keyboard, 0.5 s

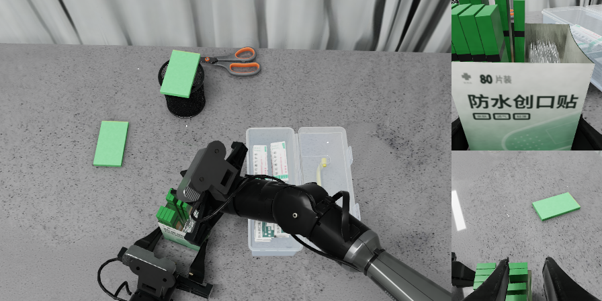R -84 700 292, -77 51 37, 42 -2 91, 25. L -97 826 243, 37 21 90, 92 1 -38, 76. Camera 859, -2 89 45, 100 2 0

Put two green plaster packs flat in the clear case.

R> a4 f12 s1 L> x2
